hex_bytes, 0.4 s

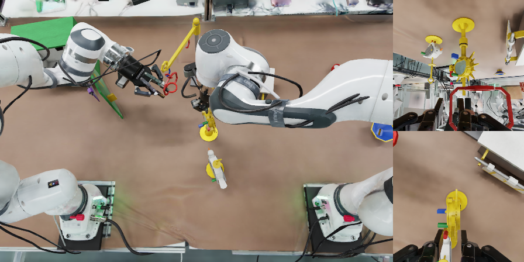R 33 773 344, 0 100 -1, 93 0 36, 26. L -139 771 413, 79 39 -47, 51 0 86, 22. Camera 1051, -2 95 32, 100 2 0

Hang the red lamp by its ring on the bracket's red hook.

800800800800800800B197FE7FF8058028007F4FFF
